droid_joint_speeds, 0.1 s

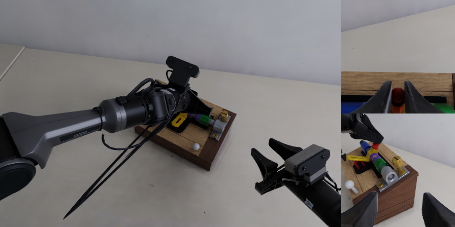R joints -16 92 -23 -66 -63 25, 334 -215 175, 74 63 -24, 65 -76 0, 46. L joints -41 119 -89 44 24 -56, 463 -24 169, 73 -26 -64, -33 -94 0, 14. Camera 9 -63 697, 59 12 -80, 20 -98 0

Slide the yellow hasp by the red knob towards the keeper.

[0.00, 0.00, 0.00, 0.00, 0.00, 0.00, 0.56, 0.01, 0.01, -0.01, -0.02, 0.00, 0.02, 0.92]
